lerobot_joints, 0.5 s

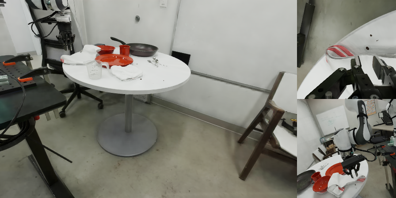R joints 9 33 16 -127 -24 157 115, 469 253 79, -2 1 -100, 94 34 -2, 27. Camera 16 -769 350, 69 50 -52, 63 -77 10
{"j1.pos": 8.8, "j2.pos": 32.9, "j3.pos": 16.4, "j4.pos": -127.2, "j5.pos": -23.7, "j6.pos": 157.0, "j7.pos": 115.4, "grip.pos": 31}

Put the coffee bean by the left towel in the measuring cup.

{"j1.pos": 11.3, "j2.pos": 36.5, "j3.pos": 13.9, "j4.pos": -124.3, "j5.pos": -25.3, "j6.pos": 158.1, "j7.pos": 117.1, "grip.pos": 30}
